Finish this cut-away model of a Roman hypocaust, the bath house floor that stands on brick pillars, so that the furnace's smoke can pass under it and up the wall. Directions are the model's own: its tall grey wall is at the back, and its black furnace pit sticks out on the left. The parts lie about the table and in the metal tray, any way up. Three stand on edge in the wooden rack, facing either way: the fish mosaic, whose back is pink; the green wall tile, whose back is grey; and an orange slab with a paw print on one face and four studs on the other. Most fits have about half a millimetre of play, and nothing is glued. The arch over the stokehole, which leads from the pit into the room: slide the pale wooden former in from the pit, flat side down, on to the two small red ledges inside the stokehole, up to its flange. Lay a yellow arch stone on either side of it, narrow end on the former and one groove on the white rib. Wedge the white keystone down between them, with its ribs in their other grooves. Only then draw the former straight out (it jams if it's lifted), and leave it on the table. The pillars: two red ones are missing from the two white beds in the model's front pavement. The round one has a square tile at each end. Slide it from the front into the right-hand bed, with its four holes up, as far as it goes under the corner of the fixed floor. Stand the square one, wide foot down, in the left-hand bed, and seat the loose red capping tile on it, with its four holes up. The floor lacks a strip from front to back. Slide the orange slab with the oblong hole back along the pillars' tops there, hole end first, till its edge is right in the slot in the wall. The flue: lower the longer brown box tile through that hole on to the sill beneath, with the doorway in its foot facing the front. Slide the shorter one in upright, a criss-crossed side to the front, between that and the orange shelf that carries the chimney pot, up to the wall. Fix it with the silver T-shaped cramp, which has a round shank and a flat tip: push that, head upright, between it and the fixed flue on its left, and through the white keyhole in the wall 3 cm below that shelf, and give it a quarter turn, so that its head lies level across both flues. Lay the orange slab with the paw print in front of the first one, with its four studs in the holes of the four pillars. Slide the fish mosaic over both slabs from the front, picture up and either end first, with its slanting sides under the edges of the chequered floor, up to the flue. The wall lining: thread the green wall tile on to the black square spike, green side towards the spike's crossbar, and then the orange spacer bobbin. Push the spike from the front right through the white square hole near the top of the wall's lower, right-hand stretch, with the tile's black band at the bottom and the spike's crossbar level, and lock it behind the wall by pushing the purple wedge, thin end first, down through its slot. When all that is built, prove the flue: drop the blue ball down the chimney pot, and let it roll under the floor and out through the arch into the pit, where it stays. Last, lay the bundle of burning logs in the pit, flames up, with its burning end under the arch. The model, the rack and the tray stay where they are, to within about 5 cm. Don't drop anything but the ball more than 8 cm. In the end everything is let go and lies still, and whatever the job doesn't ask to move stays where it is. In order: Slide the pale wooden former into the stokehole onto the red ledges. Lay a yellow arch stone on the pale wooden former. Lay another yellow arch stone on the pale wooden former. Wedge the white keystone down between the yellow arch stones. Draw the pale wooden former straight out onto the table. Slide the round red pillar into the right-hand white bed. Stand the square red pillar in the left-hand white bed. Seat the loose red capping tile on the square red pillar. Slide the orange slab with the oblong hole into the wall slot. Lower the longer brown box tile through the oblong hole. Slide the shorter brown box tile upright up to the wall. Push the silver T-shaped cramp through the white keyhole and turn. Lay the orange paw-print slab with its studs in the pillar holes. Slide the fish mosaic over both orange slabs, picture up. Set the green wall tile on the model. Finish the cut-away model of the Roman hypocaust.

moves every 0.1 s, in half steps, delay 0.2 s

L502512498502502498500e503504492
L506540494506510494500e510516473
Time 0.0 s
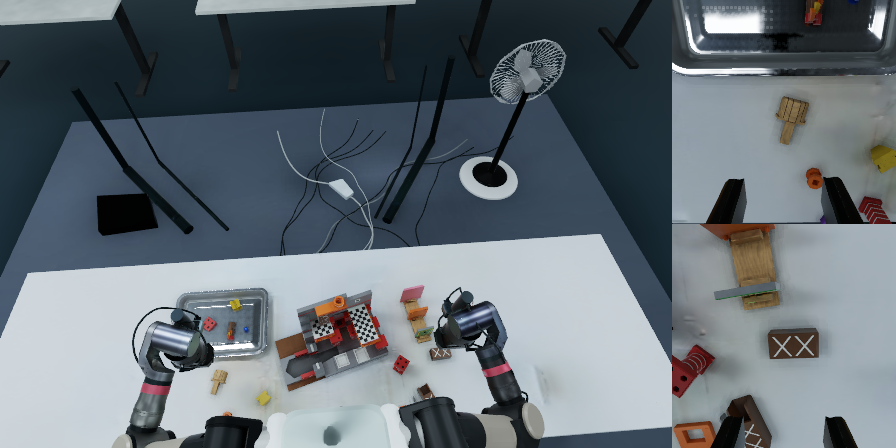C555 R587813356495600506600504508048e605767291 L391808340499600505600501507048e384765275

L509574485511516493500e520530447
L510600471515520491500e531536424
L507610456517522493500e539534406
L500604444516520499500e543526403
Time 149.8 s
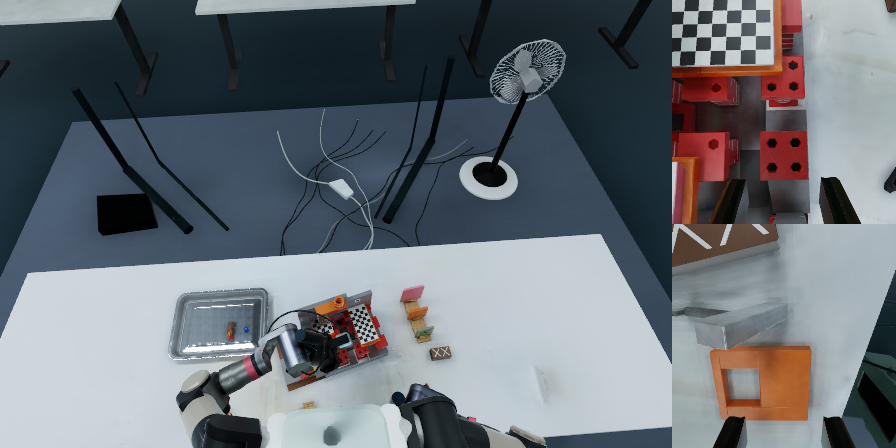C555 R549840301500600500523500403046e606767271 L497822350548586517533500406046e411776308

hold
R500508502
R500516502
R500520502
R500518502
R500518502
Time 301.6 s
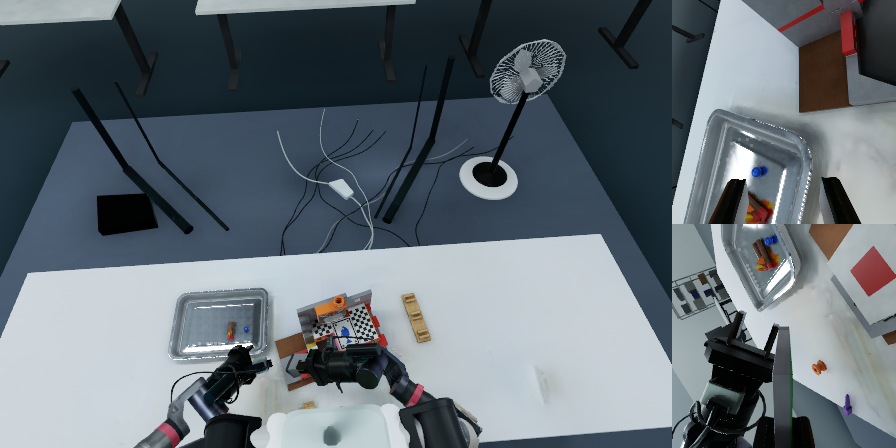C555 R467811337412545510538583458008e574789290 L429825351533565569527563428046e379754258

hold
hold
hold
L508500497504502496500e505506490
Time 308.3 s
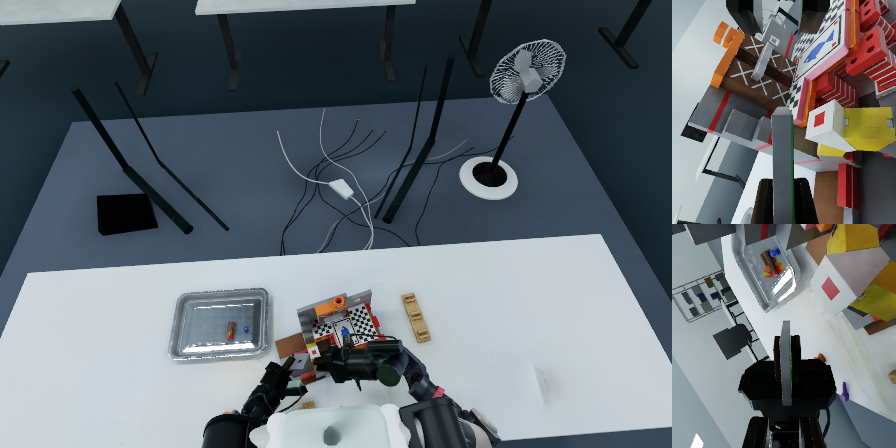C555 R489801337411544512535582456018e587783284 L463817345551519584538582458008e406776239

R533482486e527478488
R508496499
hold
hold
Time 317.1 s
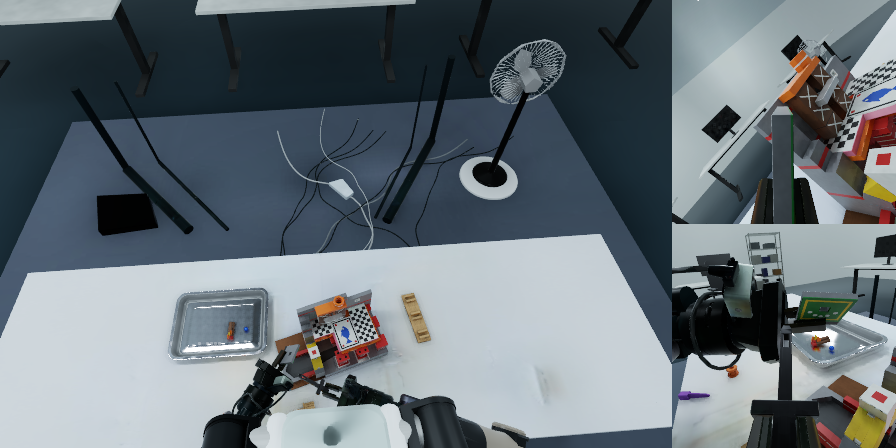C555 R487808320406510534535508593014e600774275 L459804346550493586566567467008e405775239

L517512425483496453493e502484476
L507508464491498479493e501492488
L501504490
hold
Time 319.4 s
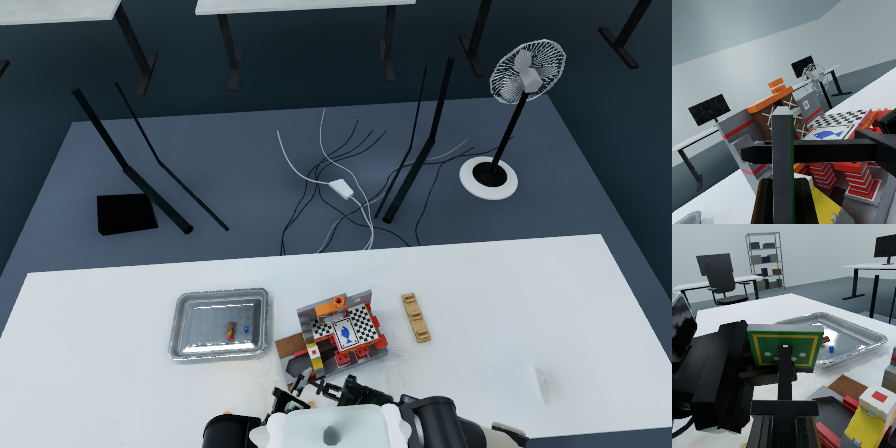C555 R487808320406510534535508593014e600774275 L472809329546484587584540463008e412777236

L510504497
L510504497
L512504497
L512506495
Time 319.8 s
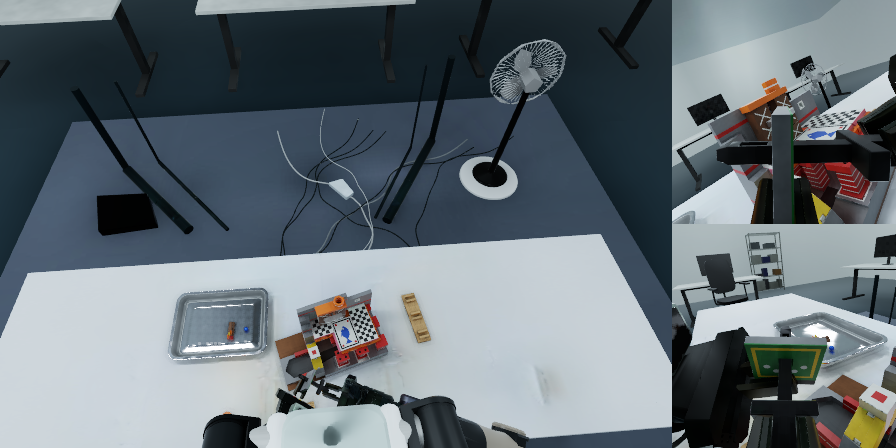C555 R487808320406510534535508593014e600774275 L475810328546484588584540463008e414778235

L512506497
L510504497
L510504497
L508504499
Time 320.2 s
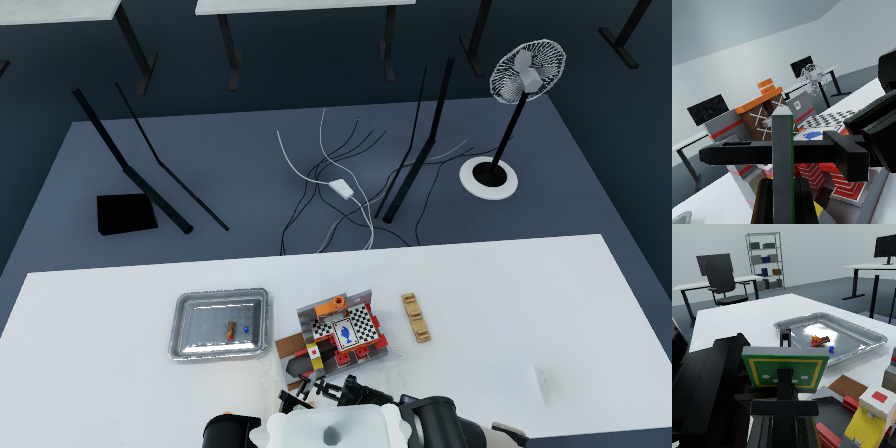C555 R487808320406510534535508593014e600774275 L477811327546484587584540463008e415779235

L508504499
L508504499
L508504499
L508504499
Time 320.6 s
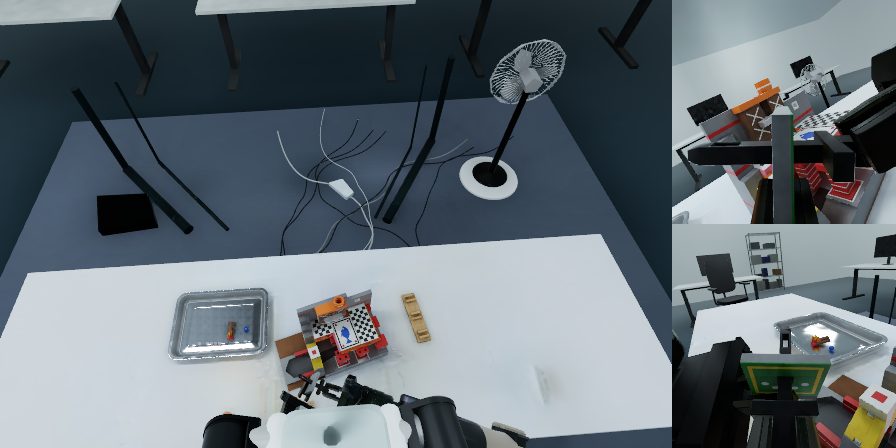C555 R487808320406510534535508593014e600774275 L478812326546484588584540463008e416779235

L508502499
L506502498
L506502498
L506504498
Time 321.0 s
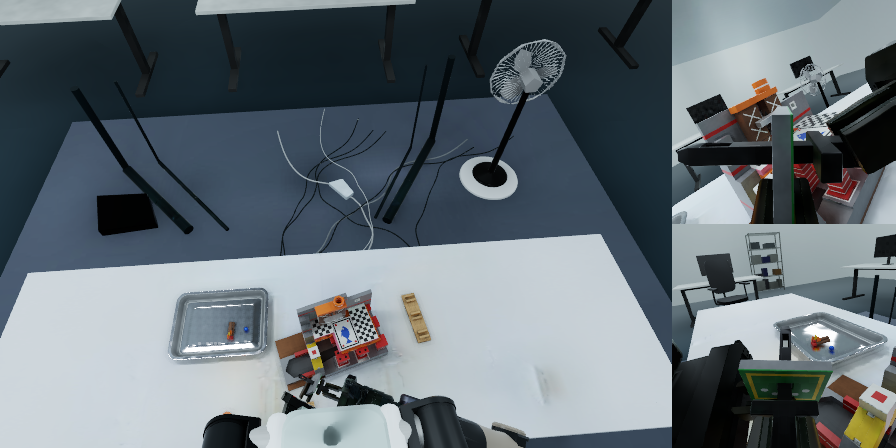C555 R487808320406510534535508593014e600774275 L479812326546484587584540463008e417780235

L506504498
L506502498
L506502498
L508504499
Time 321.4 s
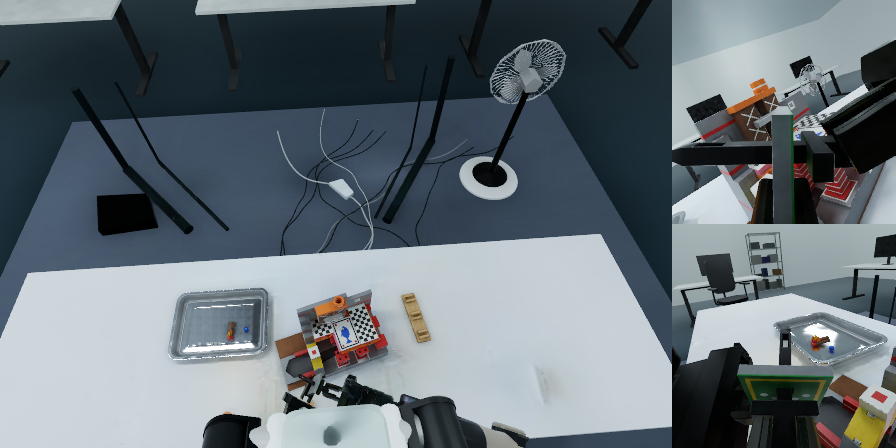C555 R487808320406510534535508593014e600774275 L480813326546484587584540463008e418780235

L508504499
L506502498
L504502500
hold
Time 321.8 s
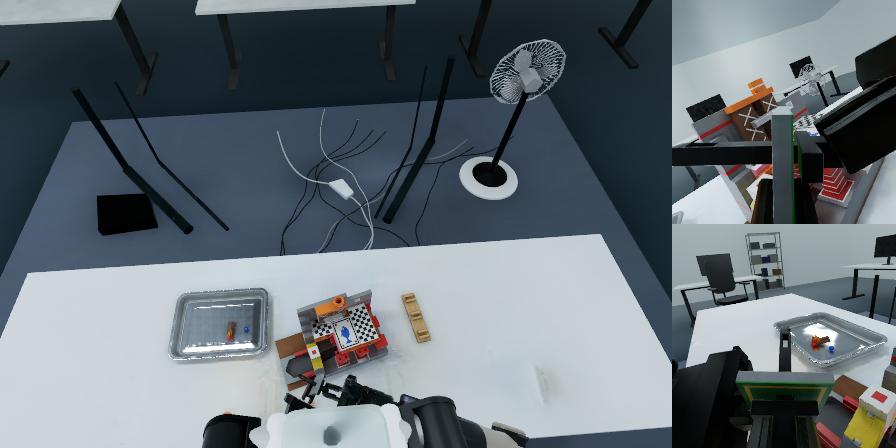C555 R487808320406510534535508593014e600774275 L480813325546484588584540463008e418780235

hold
hold
L500500500500500500514
L498500500500500500509
L498500500500500500506
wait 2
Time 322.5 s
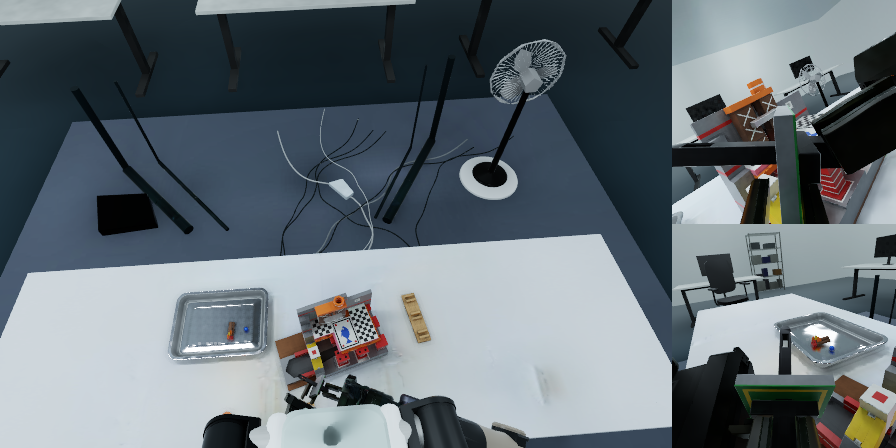C555 R487808320406510534535508593014e600774275 L481813325546484587584540463017e418780235

hold
L496500494
L493502487
L491504483
L493504485
L495504486
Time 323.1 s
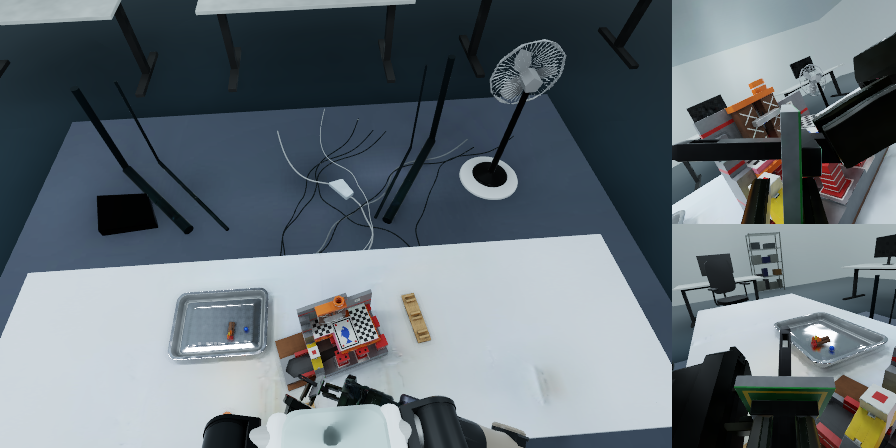C555 R487808320406510534535508593014e600774275 L479813324546484588584540464017e418779235

L495502488
L497504488
L497502490
L497502490
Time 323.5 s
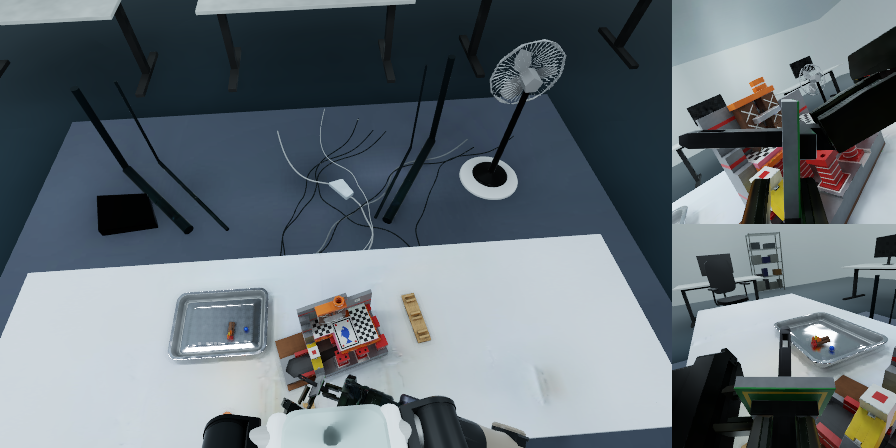C555 R487808320406510534535508593014e600774275 L478814321546484588584540464017e417779234

L497502490
L497502492
L497502492
L499502492
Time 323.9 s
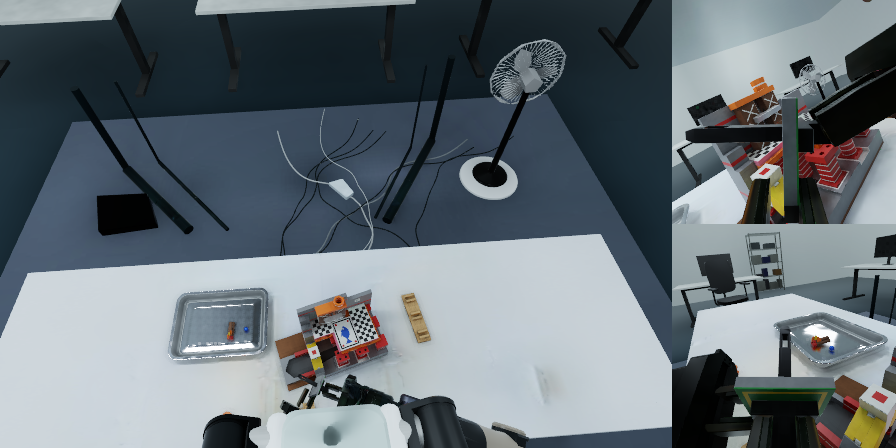C555 R487808320406510534535508593014e600774275 L478814320546484588584540464017e417778233

L498502494
L498502494
L498502494
L499502492
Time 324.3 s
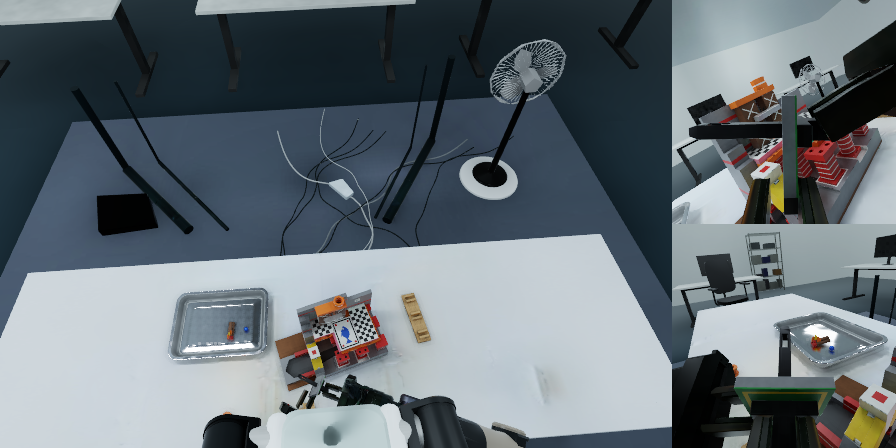C555 R487808320406510534535508593014e600774275 L477814319546484588584540464017e416778233

L499502492
L496502494
L496502494
L498502494
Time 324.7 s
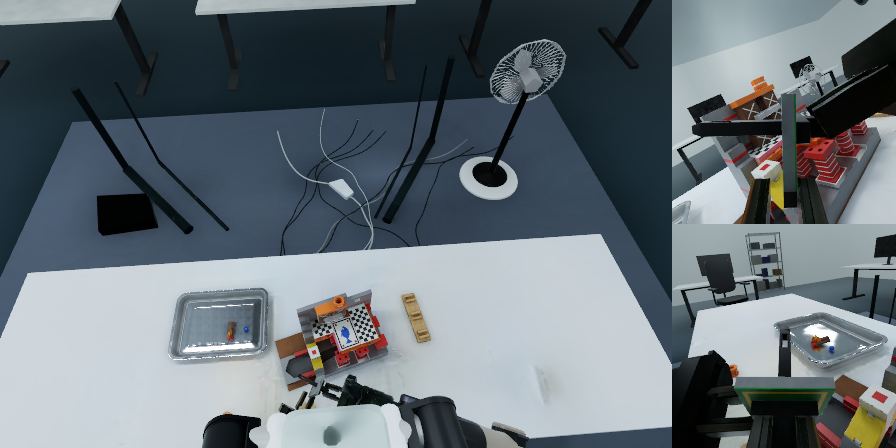C555 R487808320406510534535508593014e600774275 L477814318546484587584540463017e416777233

L498502494
L498502494
L498502496
hold
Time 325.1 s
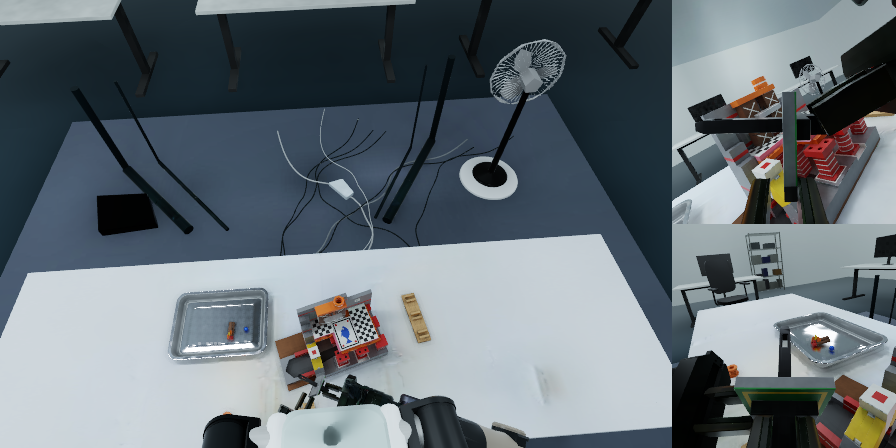C555 R487808320406510534535508593014e600774275 L476815317546484588584540464017e416777232

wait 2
L478512498492496503500e495490490
L422538499475482510500e480466471
L358562492455470517500e465436451
L326568472442468520500e458410441
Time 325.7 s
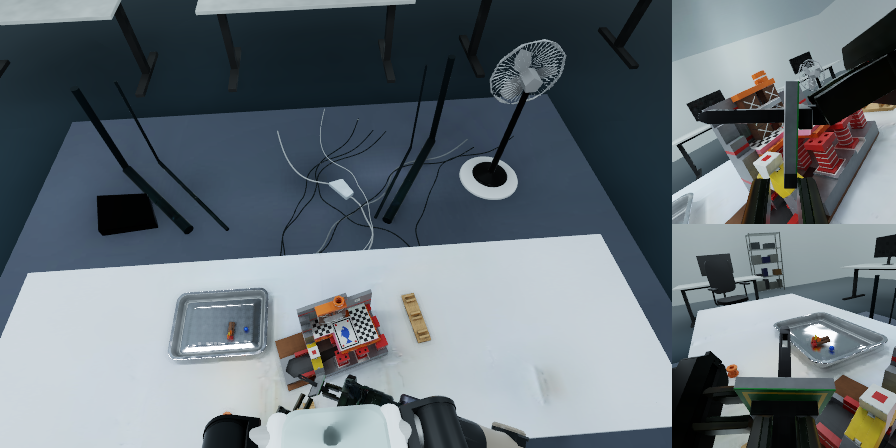C555 R487808320406510534535508593014e600774275 L470818317541492591585540465017e413772229

L327554452442470520500e458400445
L361532446453478515500e465408459
L416514462470488506500e477438478
L467502486488496503500e491474491
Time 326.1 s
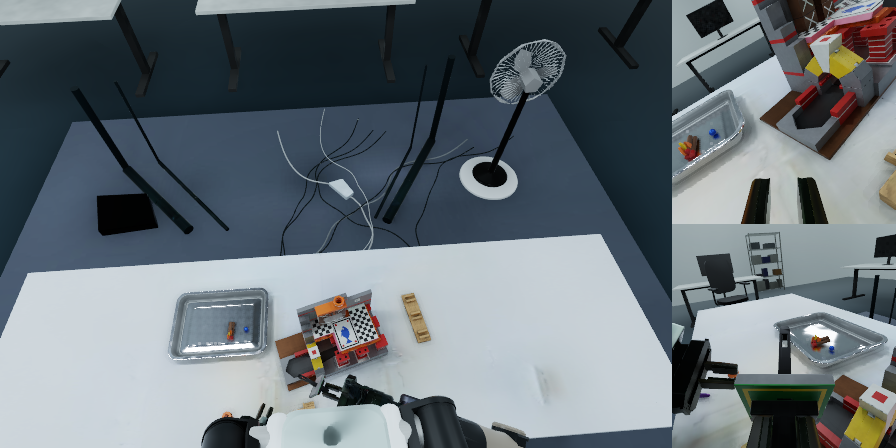C555 R487808320406510534535508593014e600774275 L437830309521533592587537467017e407758220

L492498497
hold
hold
hold
